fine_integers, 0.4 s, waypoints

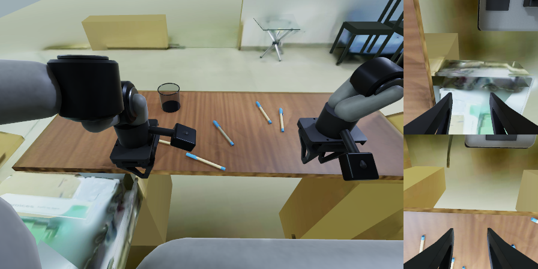R 337 -181 188, -1 -2 -100, -3 100 -2, 35. L 313 183 185, -2 0 -100, -100 -1 2, 39. Base. Camera 66 61 538, 70 1 -72, 1 -100 0
33684,-18132,18800,413,-31290,284,3491,31291,18329,18496,22192,-22060,-194,3902,0,0,0

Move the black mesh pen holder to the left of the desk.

33688,-18120,18795,409,-31303,312,3574,31283,18303,18503,22177,-22055,-170,3921,1877,-350,-18
